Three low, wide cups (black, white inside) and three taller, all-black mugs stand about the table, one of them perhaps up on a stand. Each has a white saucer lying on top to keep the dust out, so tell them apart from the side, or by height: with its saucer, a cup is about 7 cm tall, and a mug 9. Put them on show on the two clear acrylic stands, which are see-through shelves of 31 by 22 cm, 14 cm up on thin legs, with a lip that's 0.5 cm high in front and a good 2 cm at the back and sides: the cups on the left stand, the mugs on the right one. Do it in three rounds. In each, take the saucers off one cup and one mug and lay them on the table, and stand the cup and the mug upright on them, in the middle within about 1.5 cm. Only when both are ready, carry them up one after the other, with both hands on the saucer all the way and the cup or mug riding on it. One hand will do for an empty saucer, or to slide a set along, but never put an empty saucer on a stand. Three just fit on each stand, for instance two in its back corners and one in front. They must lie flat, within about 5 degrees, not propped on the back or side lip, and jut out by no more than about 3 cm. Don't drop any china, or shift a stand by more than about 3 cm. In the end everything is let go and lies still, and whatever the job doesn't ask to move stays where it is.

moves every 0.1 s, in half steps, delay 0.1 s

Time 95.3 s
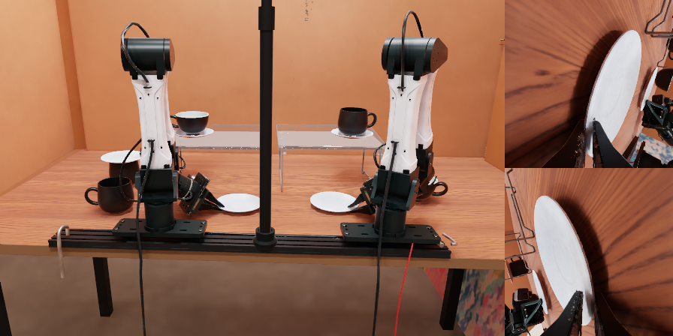C518 R565607499438557555541582461007 L480606500576557531551418525008

L500496504
L500496504
R504496498 L496494502
R508494493 L492492501
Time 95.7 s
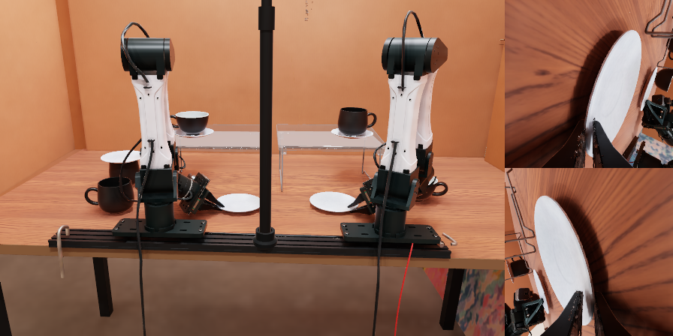C518 R565607499438557554541582461007 L481606500576557531551418526008

R521478487502498500511 L478476500506500500510
R537462485506498496512 L466462498508502501510
R546428503519496485506 L467424512520504503506
R552400521529494478500 L472394528530506504500
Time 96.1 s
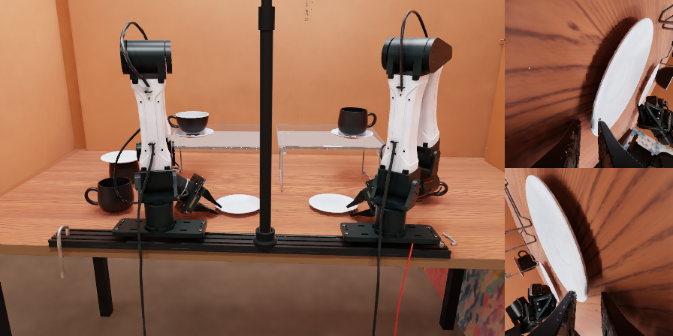C518 R564604492433556548532581450018 L478604494577559525549421537017

R546422527530494476500 L481414537534506504500
R538456527527498478500 L487448537532504502500
R525480520517498487500 L494478522518504499500
R521482517513500491500 L495482516514502497500
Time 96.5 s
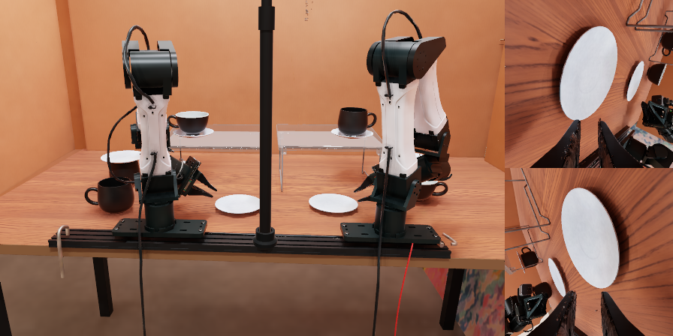C518 R567595493435557551539582458018 L475594496576559528552419528017

R519482517512502493500 L495482518512500497500
R519482517512502493500 L497482518512500497500
R517484515510502495500 L497486516508500497500
R511488511508502497500 L499490510
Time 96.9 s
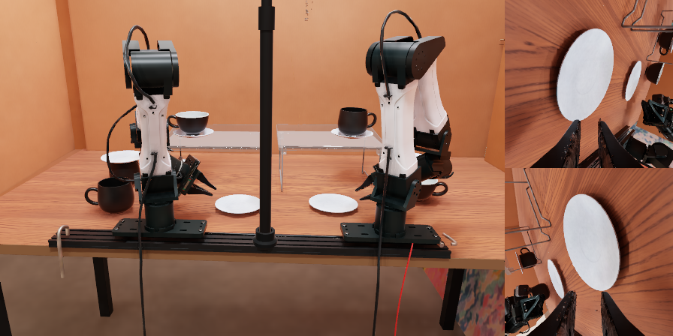C518 R569594494437557552541582460018 L475593497576557530551418526017

R504492506 L498494506
R500494504
R500496502
hold
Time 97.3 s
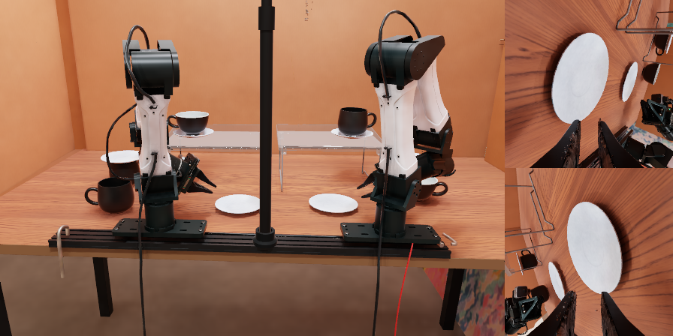C518 R570593495437556554541583462018 L475592498577556531551417524017

hold
hold
R522494506490508495500 L474492506495490510500
R545486515481514487500 L449482510491482521500
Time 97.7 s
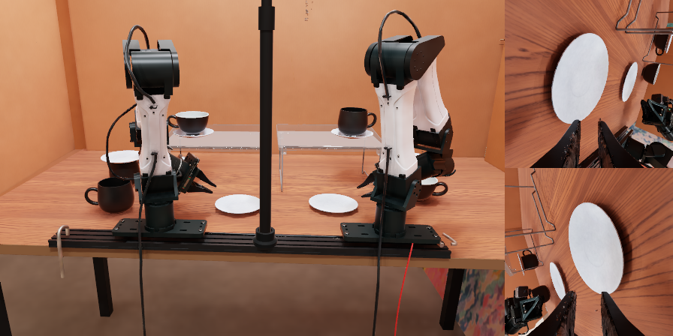C518 R570593495437556554541583462018 L475592498577556531550417525017

R565482520473522482505 L429478515492476533505
R571486515465526482505 L421482515493474539505
R569492509459528485505 L418486510487474541505
R571494509457530485500 L416488508483472541500
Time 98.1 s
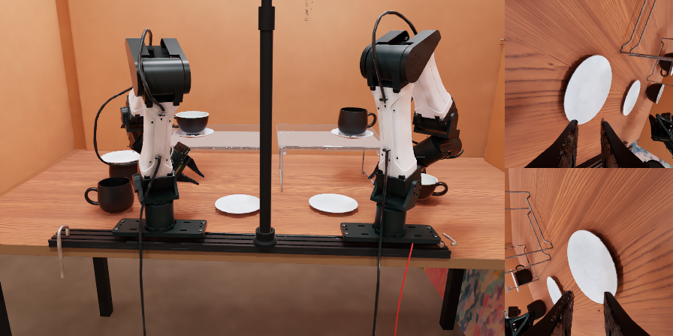C518 R580588500448566554545575452023 L465586501565566538555425536022

R571494509457530483500 L412490506483470541505
R571494507457532483500 L412490504481468539500
R569498507457530485506 L412490500479466540505
R571498507457532485506 L412488500477466540500
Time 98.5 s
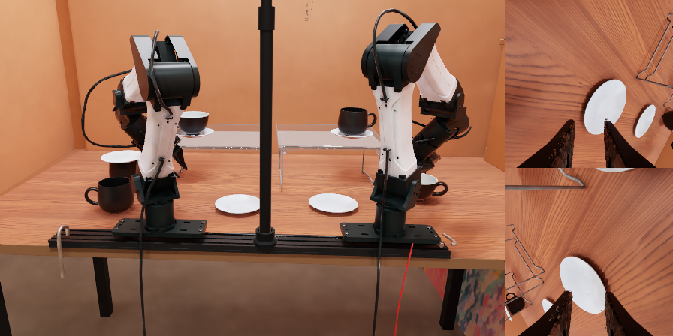C518 R592584503462578550544562435026 L453582503546579541562438548028

R571500507457530485506 L410486498477464540505
R573498507457530483500 L408486498477462540500
R573500507457530481506 L406490496477462538506
R575500507459530481500 L405492494475460538500
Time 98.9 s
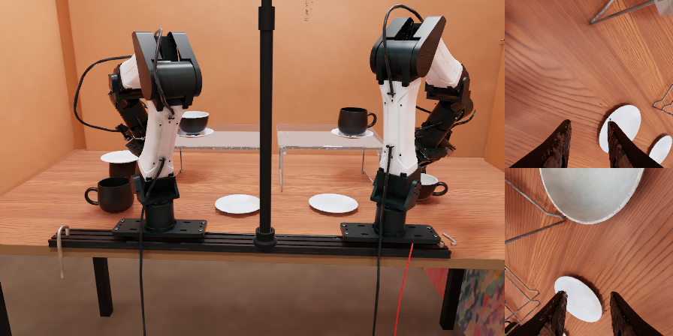C518 R603580505474588539538547420034 L440577505524588541565454561034

R552506500469524484500 L431500491478470528500
R550510501471522486500 L437502492480470525500
R546512501471520488500 L439502494482472525500
R548512505471520488500 L440500496484474525500
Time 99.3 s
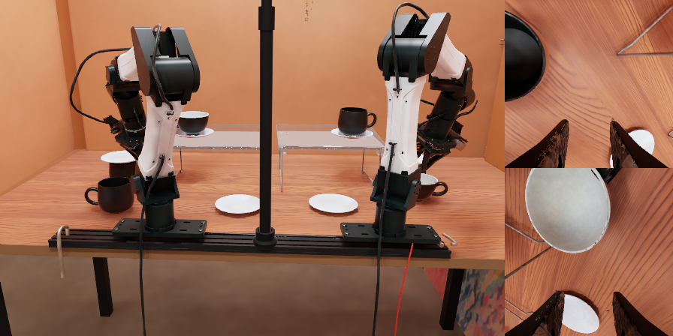C518 R611579507484594530532533411037 L431576505507593536561467572037

R534514500477516490500 L452500497487478521500
R528518500479514489500 L458504499489482519500
R524520500479512491500 L460508501491482519500
R522522500481510493500 L462510503491484519500
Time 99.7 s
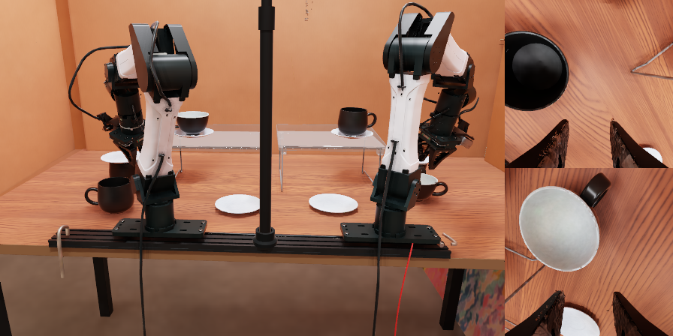C518 R616579508489597523528526407037 L425576506497595533557475578037

R522522498481510493500 L466510500491486517500
R520522499483510493500 L472510500491486515500
R520520501483510493500 L472508502491488515500
R518520503483508493500 L472508502491488515500
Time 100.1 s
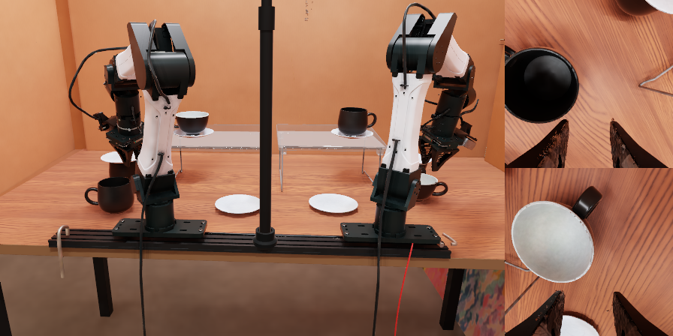C518 R619581509492598519525521405037 L421577507490595530555480581037

R516518503485508493500 L476506502493488515500
R510516499488506495500 L482504499495490512500
R508514497490504495500 L486502499495492508500
R506512500492504497500 L490504497494494506500
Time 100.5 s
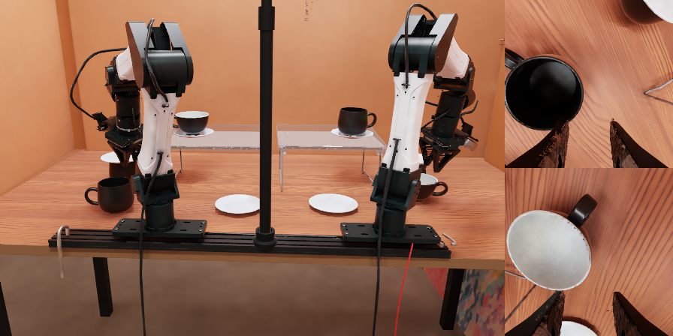C518 R621582509493598516523518404037 L419577507486595528553483583037

R506512500492504497500 L490502499496494506500
R506512500492504497500 L490502499496494506500
R504512500492502497500 L492502499496496506500
R504506500 L494502498
